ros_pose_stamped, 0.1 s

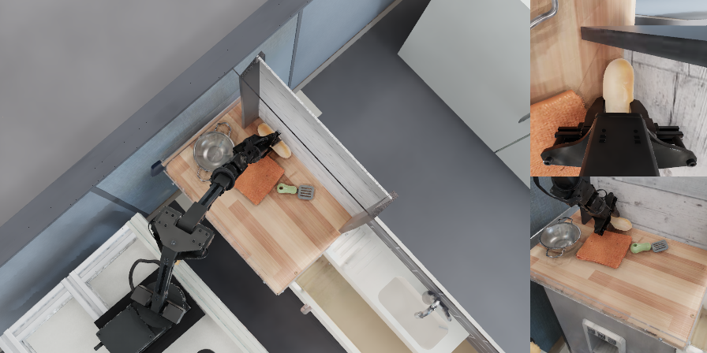R 415 122 23, 63 1 -78, 78 3 63, 27. Camera 201 -87 1411, 11 11 -99, 76 -65 1
pose: {position: {x: 0.4149, y: 0.1218, z: 0.0230}, orientation: {x: 0.654, y: 0.680, z: 0.236, w: 0.234}}
gripper: {position: 0.0271}

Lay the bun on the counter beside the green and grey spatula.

pose: {position: {x: 0.4070, y: 0.1190, z: 0.0258}, orientation: {x: 0.654, y: 0.678, z: 0.240, w: 0.234}}
gripper: {position: 0.0204}
